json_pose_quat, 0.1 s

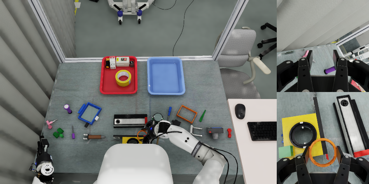R 378 -47 100, 12 52 -84, 98 -18 3, 61. L 324 500 165, 87 43 -25, 45 -46 77, 43. Camera -14 -23 1292, 49 0 -87, 1 -100 0
{"right": {"position": [0.378, -0.047, 0.100], "rotation": [0.169, -0.736, -0.616, -0.223], "gripper": 0.061}, "left": {"position": [0.324, 0.500, 0.165], "rotation": [0.139, 0.611, 0.501, 0.597], "gripper": 0.043}}

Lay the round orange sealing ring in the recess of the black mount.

{"right": {"position": [0.352, -0.001, 0.109], "rotation": [0.181, -0.700, -0.659, -0.206], "gripper": 0.020}, "left": {"rotation": [0.139, 0.611, 0.501, 0.596], "gripper": 0.042}}
